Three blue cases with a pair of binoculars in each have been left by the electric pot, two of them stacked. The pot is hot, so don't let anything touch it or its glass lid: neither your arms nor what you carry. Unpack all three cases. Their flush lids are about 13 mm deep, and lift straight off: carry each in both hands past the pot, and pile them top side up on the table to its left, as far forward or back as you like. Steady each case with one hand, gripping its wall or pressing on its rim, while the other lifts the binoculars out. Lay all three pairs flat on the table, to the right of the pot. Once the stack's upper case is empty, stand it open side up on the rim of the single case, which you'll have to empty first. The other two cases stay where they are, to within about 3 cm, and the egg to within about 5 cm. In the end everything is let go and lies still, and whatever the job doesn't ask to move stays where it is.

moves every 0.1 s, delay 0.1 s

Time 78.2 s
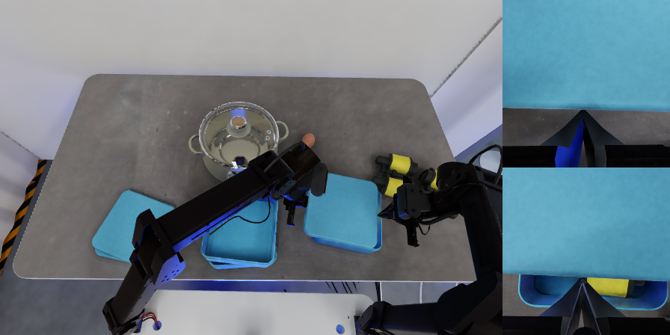C563 R583666302456589509519500598000 L534668314547588505481516403000

R457478496501501508500 L483476485498506492500
R457478497501501508500 L483475486498506492500
R456479497502501508500 L482476486498506492500
R454478496502501508500 L479478484497506492500
R453479497502501508500 L478478483497506492500
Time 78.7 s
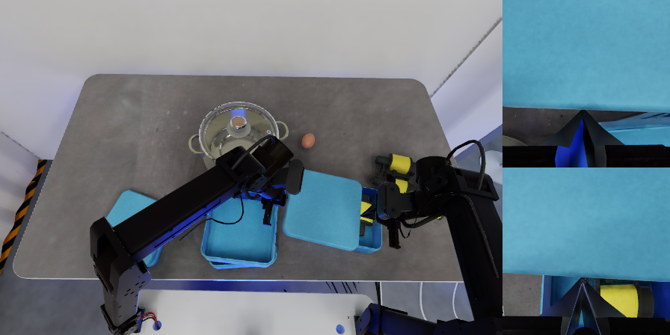C563 R568659300456589509520500598000 L520661312548587505481517403000

R452480498502501508500 L478479484497506492500
R452480499502501508500 L478481484497506492500
R453481499503500508500 L478481484497507492500
R466485502503500507500 L491484485497507491500
R466486503503501507500 L491485485497507491500
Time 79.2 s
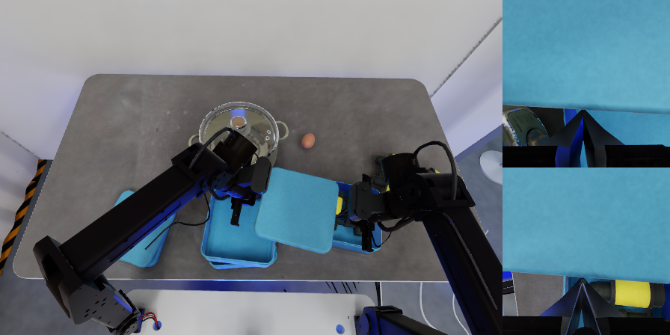C563 R550654297454589508520501598000 L502655311548587505481517403000

R460485503504500506500 L484486484497507491500
R453483502504500507500 L477484484497506491500
R465486504504500506500 L490485486497506491500
R465487505504501506500 L490488486496507491500
R459487505504500506500 L483490486496507491500
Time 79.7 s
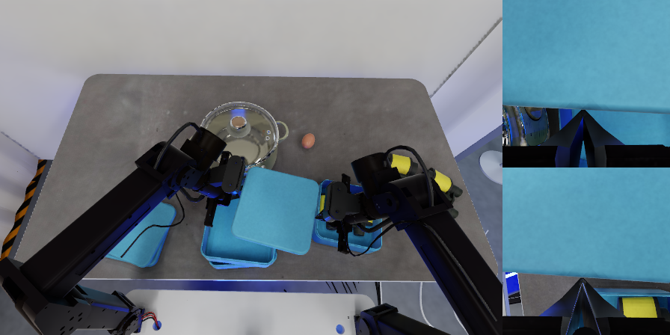C563 R538651296454588509521501598000 L490653309549587505480517403000

R451486505504500507500 L476488485497506491500
R464488506504500506500 L488489486497506492500
R465489506504501506500 L489491487497506492500
R458490506505500506500 L483492487497506491500
R450489506505500507500 L475492487497505491500
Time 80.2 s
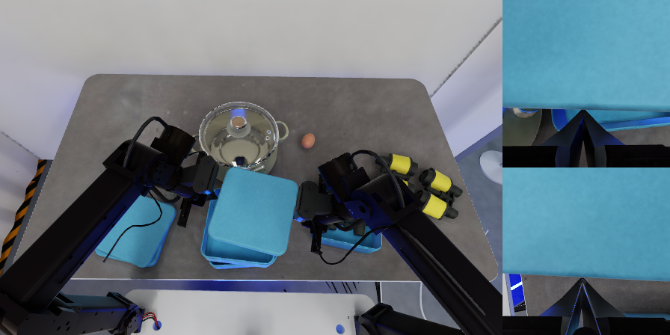C563 R525650295455589508522502597000 L477652308549587503478516404000

R463489508505501507500 L488491487497505491500
R464490508505501507500 L488493488497505491500
R457490507505500506500 L483494488497505490500
R450491507505500506500 L475495488497504491500
R464491507504501507500 L489494488497504491500
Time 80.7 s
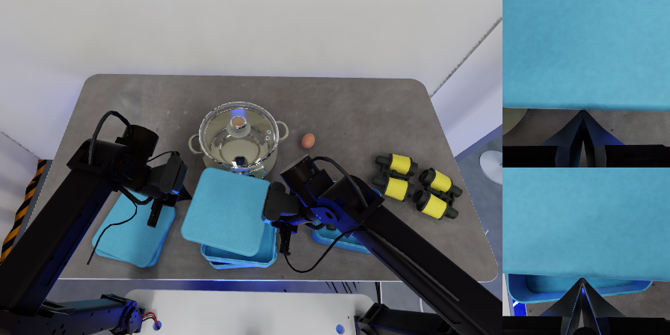C563 R507651294454589509522502598000 L459652308549587503478515404000

R464492508504501507500 L489495488497504491500
R457492507505501507500 L483496489498504491500
R450494506505500506500 L475498489497503492500
R464492507505501506500 L489496490498503492500
R464494508504501506500 L490498490498503491500
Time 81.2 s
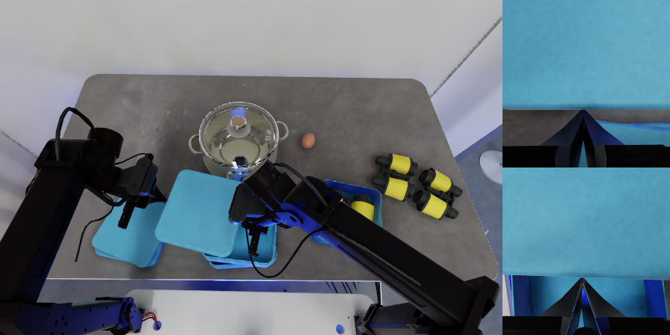C563 R493653294455589509523502597000 L444654307549587501477514404000

R457495507504501507500 L483500491498502491500
R450497506504501507500 L477502490497501492500
R464494506504501506500 L490499491498502492500
R464495507505501506500 L490500491498502492500
R457497506505501507500 L483503490497501493500
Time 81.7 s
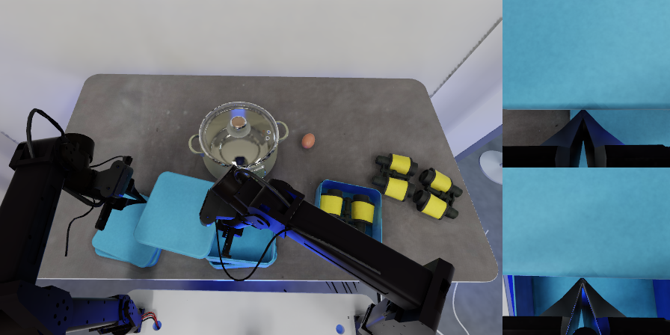C563 R480656294455589509524502597000 L431657307550587501477515404000

R450501506504501507500 L477505490497501493500
R463496506504501507500 L489501491498502494500
R464496507504501507500 L490503491498501494500
R458499507504501507500 L484506491497500493500
R452504507504501507500 L477510491497500493500
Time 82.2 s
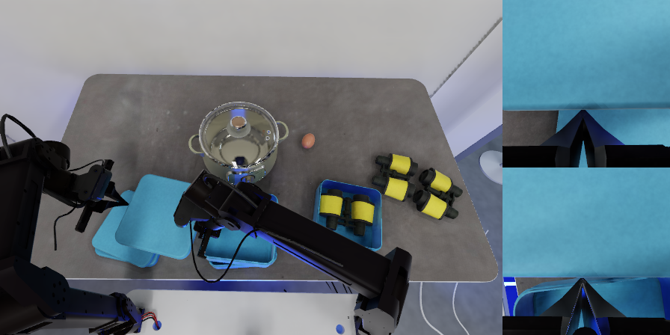C563 R466660294456589510525502597000 L418661306550587502477515404000

R464500505504500507500 L491504491497501494500
R465500506504501506500 L492505492498501495500
R459503507504501506500 L486509493498500494500
R454509508504501506500 L480514492497499494500
R466504504504500506500 L493507492497500493500
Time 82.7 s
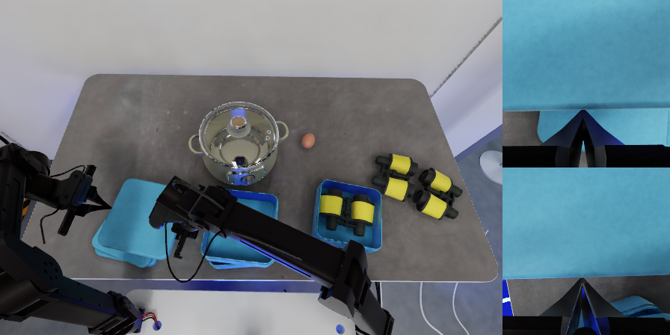C563 R453667295457590510525501597000 L404668306549587502478514403000

R469505505504500506500 L495509493498500494500
R464508507504500506500 L490515493498499494500
R458515508503500506500 L485521493497498494500
R470508507503501505500 L496512493497499494500
R476511504503500506500 L503515493498500494500
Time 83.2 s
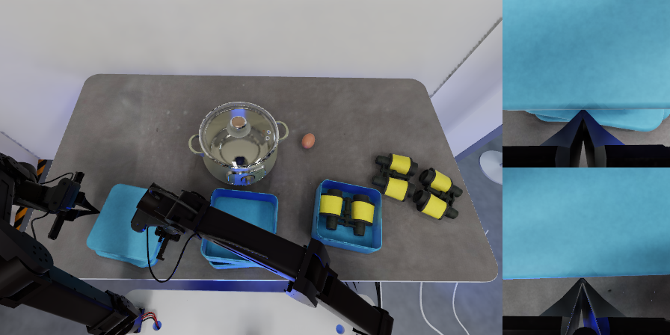C563 R442676295458590509525501597000 L393677306548588503480514403000

R477515506504500506500 L505521493498500494500
R475521507504500506500 L503526493498499494500
R478517507504500506500 L505519494498499494500
R481506507504501507500 L508512495498500494500
R484501508504501508500 L511509494497500494500
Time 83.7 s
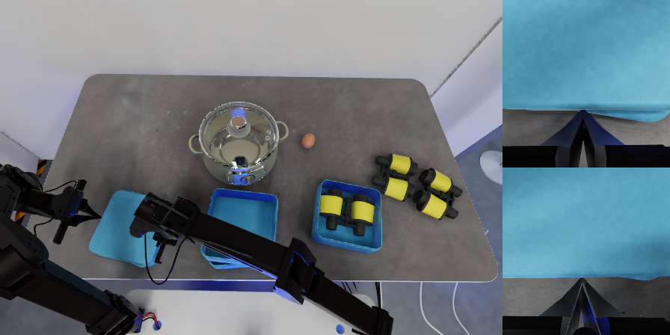C563 R438687294460591509524501597000 L389688306548588504481515403000

R485500507504501507500 L512505493497500493500
R486497506504500507500 L513502493497500493500
R490494506504500506500 L509499495498500495500
R494495506503500504500 L506499496498500496500
R496496505503501503500 L504499497498500496500
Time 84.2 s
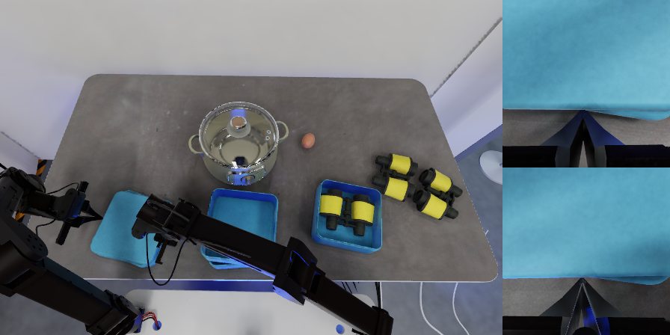C563 R438690295459591509524501597000 L389691306548588504481515403000

R499498503502500502500 L502499497499500497500
R501499503502500501500 L500498498
R503499504502501500500 L499498498500500499500
R504499505502501500500 L498499498
R501497506 L500499497
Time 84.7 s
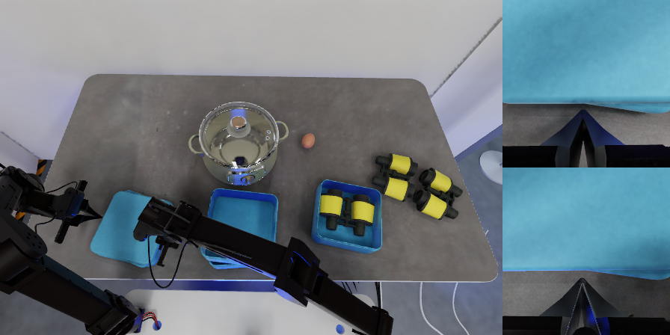C563 R439691293459591508524502597000 L387692307548588504480515403000

R498496507 L502499496
R497496507503501501500 L504499495
R497496506503501501500 L504499495
R498498506 L504499496
R499500504 L503499497
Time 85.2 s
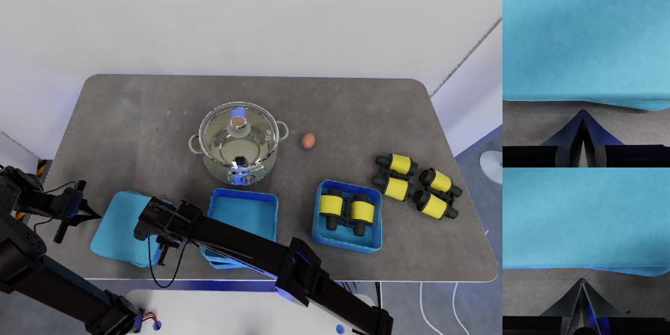C563 R439690294459591510524501597000 L387692307548588504480515403000

R499500503 L502499498
R500501502
hold
hold
hold
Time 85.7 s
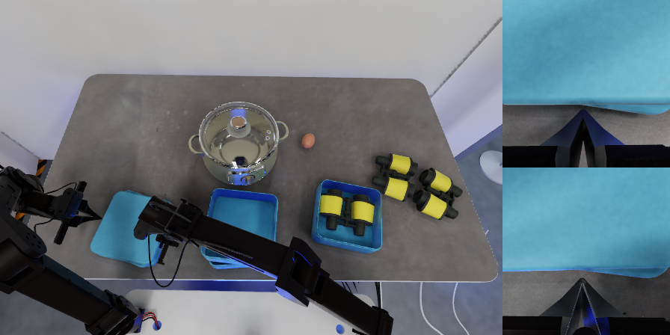C563 R439690295459591511525500597000 L387692306549587503480514403000

hold
R502486500 L506484500500499500500
R504471501500502500500 L513468500500497499500
R510464502499504499514 L525467499499495498500
R516465502499507498506 L533477499498493497500
R520469503499508498500 L536483498498492496500
R522472503499509498500 L536485499499491497500
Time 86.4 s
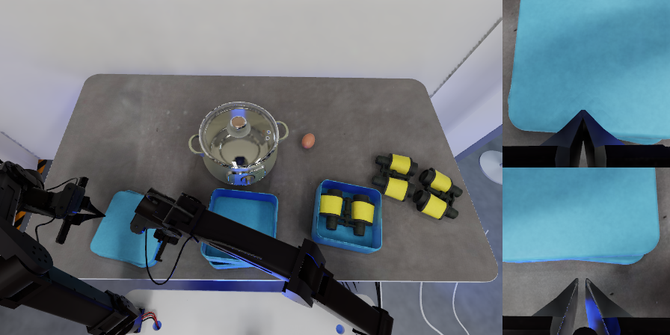C563 R442678295460591513529500596005 L397681305551586505485514402000

R524474504499510498500 L536485500499491497500
R525475504498511497500 L536486501499491497500
R516484502499507498500 L522491502500493498500
R519486502499508498505 L522491502500493498500
R524484503499509498505 L528490502500492498500
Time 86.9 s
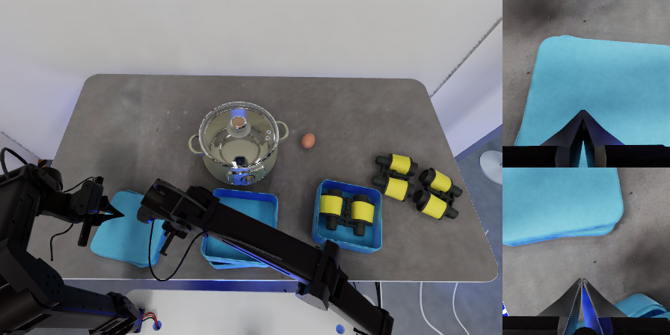C563 R451668297465592516541500591002 L412675303554584508496512401000

R529479505499511498500 L537486502500492496500
R519484504499508499500 L523491503500494497500
R520489503498508498500 L522492502500493497500
R526490503498510497500 L529491501500492498500
R533486505499512498500 L537486502501492497500
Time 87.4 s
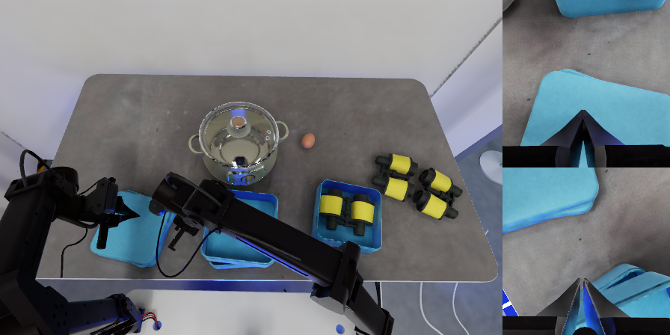C563 R460663298469593518551500586003 L423672302556582511505510401000

R522488504500508499500 L523491504501493497500
R521492504499508499500 L523492504501493497500
R527494504498510498500 L530491502501492497500
R534491506498512498500 L537487502501491496500
R523491504499508499500 L523490504501492497500
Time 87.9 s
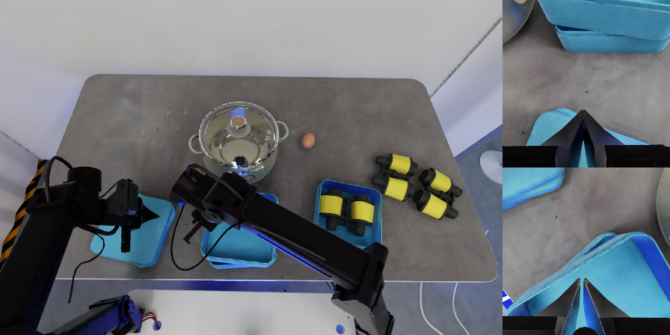C563 R474659301476595520564500576003 L440667300558580517515509402000

R523495503499508499505 L523491505501492497500
R528497503498510498505 L530490504502492496500
R534495507499512498500 L536488504502491496500
R523495504500508499500 L522492505502492498500
R523497503499508499500 L522492506502492498500
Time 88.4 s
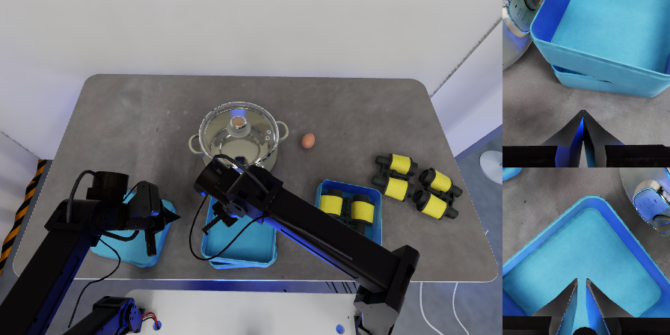C563 R486657303481596522575500567007 L454663298560577521525507403000

R527498503498509499500 L529492505502491497500
R534497506498512499500 L537489505503490496500
R522497503499508499500 L523491507503491497500
R522499502499508499500 L523491508503491497500
R528501503498509499500 L531491506503491497500
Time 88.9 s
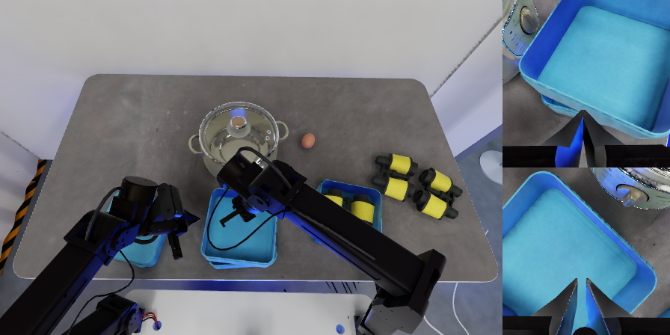C563 R498657305486597521583499556007 L467662297560576526534505406000

R534499506498511499500 L539489505504490495500
R522498504499507500500 L524490508504491496500
R521500502499507500506 L524490508504490495500
R526502502498509499506 L532491507504490495500
R533502505498511499500 L541489506504490494500
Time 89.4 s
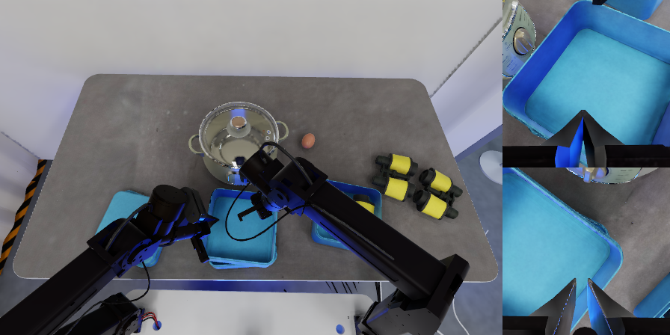C563 R510659307491598520589499545011 L480661296559574533544505410000

R521501502499507500500 L526489508504491495500
R521501502499507500500 L526488508505491494500
R525503503498508500500 L534489507505490494500
R533504505498511500500 L542489506505489493500
R520502502499507500500 L527488507505491494500
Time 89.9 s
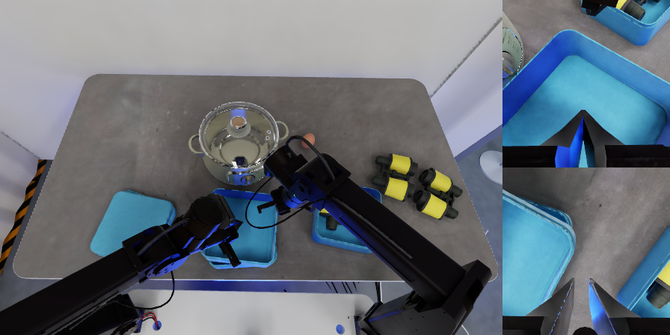C563 R521661309494598518594499534013 L493661295557573538551505414000

R519502502499506500500 L527489507504491493500
R525504503498508500500 L534491506504490493500
R533506505498510500500 L542492504505490493500
R520502503499506500500 L527491506505492494500
R518503503499506501505 L527492507504491493500
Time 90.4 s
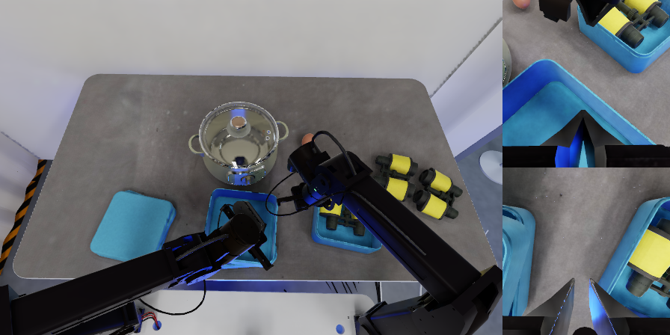C563 R535664311498599515598499520013 L509662294555569546561505421000

R524505503499507501505 L534494506504490493500
R532506505498509500500 L542497503504489492500
R519502502499506500500 L528494504504491493500
R518503502499506500500 L526495505504491493500
R524506503499507500500 L533498505505490493500
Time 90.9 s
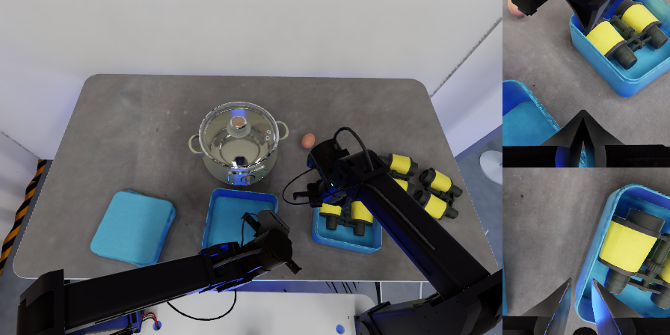C563 R546667313500599513600499508017 L522664293552566554569504428000

R532507505498509500500 L540503503505489493500
R519503502499505500500 L526499503504492494500
R518504502499505501500 L525498505503491493500
R524507503498507501500 L531502505504490493500
R529507504498509500500 L534507503504490494500
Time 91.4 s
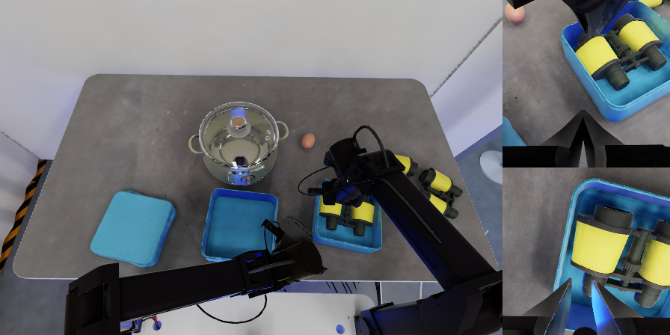C563 R557671314501600510600500497017 L535668293548563561577503436000

R519504502499506500500 L524503501503493495500
R515503501499504500500 L520500504503493494500
R514504502499504500500 L519501504504493494500
R514504501499504500500 L518503503504493495500
R511503501499503501500 L515501502503494496500
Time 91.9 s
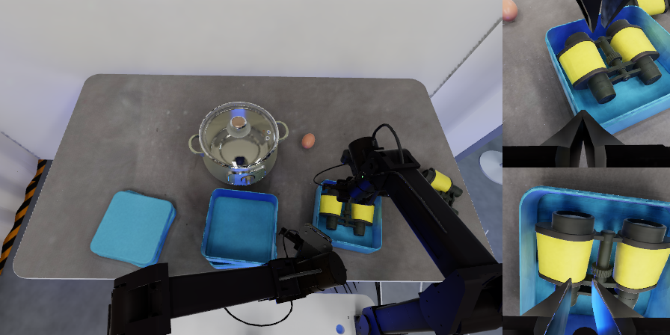C563 R567674316502600507599499486017 L545674293544560567582502443000

R509501501499503501500 L513499503503495495500
R507501500 L510499503503495496500
R505500500500502500500 L510498502503496496500
R505500500 L510497502502496496500
R506500500500502500500 L509498503502496496500
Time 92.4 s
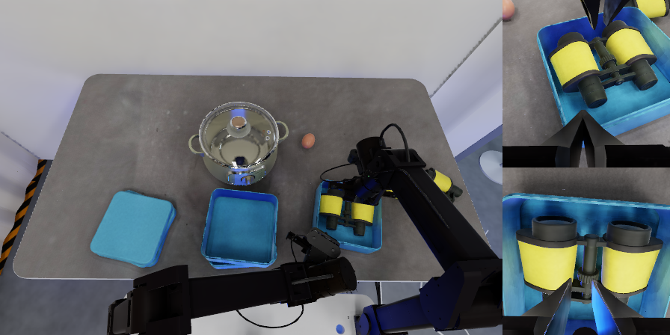C563 R571675317502600506598499482017 L550676293542559569585502447000

R506500500500502500500 L509499503503496497500
R504500499 L506498502503497497500
L504496502502497497500
R500498499 L503495503502497497500
R499498499 L503495503502498497500
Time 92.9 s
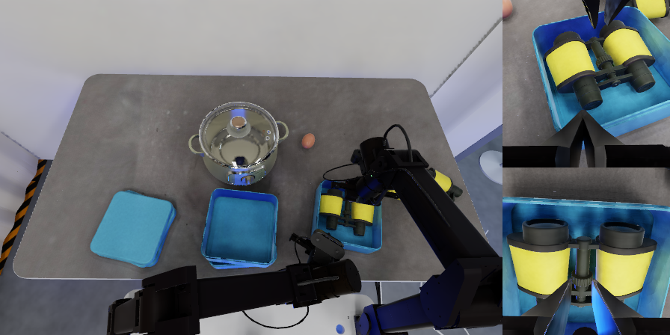C563 R573676317502600506598499480017 L552677292541558570586502448000

R499498499 L503496503502498497500
R500498499 L503496502502498497500
R500498499 L502496502502498498500
L502497501
L501498501
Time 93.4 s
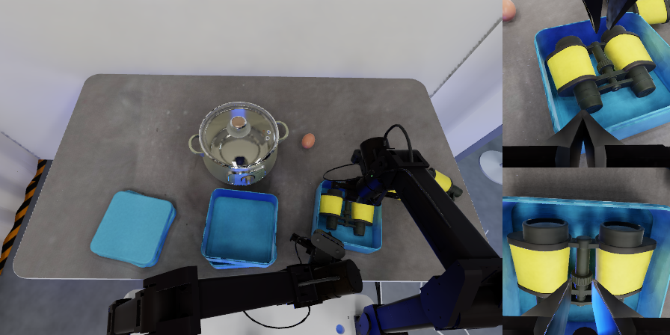C563 R573676317502600506598499480017 L552676293541556572587501450000

hold
R500500500500500500505
hold
hold
hold
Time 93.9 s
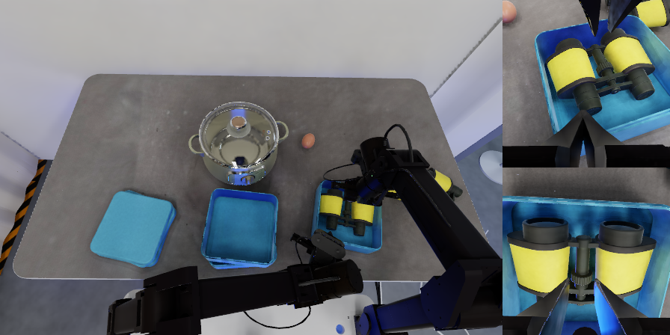C563 R573676316502600506598499480022 L552676293541556572587501450000

hold
R500515500 L501511498
R501530500 L501522496
R501525501 L500520496
R501521503 L500513497
R501524503 L501508500
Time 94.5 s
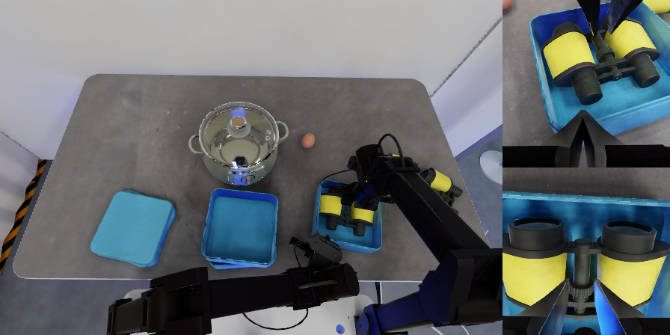C563 R573683316502600505598499480022 L552682292541556572587501450000

R501524501 L500510499
R500516502 L498510499499501502500
R500508503 L497511497498502503500
R500505501 L496513497497502504500
R500504500500500501477 L497513496497502504500
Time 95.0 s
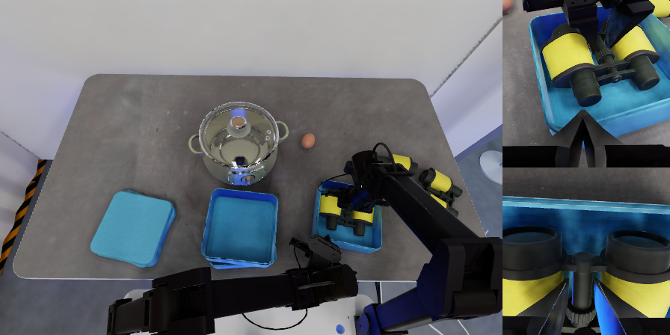C563 R573690316502600506598499480022 L553683293541554573587500451000

R500503500500500501477 L497513496497502504500
R500502500500500501483 L497512496497502504500
R500502500499500500483 L497512496497502504500
R500498500499500500483 L497512496497502504500
R500495500 L497512497497502504500
R500482499 L496511497498502504500
